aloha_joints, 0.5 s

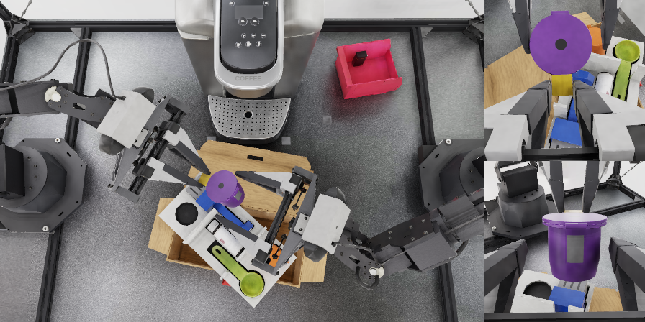R joints 28 4 29 72 -57 -54, -67 26 273, 41 91 -10, 91 -41 1, 64. L joints 12 -24 39 -61 38 74, -38 76 281, -38 -78 -49, -90 43 1, 16. Camera -165 1 815, 27 2 -96, 1 -100 -2
[0.202, -0.419, 0.681, -1.060, 0.662, 1.294, 0.22, 0.492, 0.072, 0.513, 1.257, -0.988, -0.937, 0.89]

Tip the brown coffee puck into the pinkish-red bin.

[0.202, -0.419, 0.681, -1.060, 0.662, 1.294, 0.01, 0.468, 0.073, 0.505, 1.250, -0.966, -0.934, 0.42]
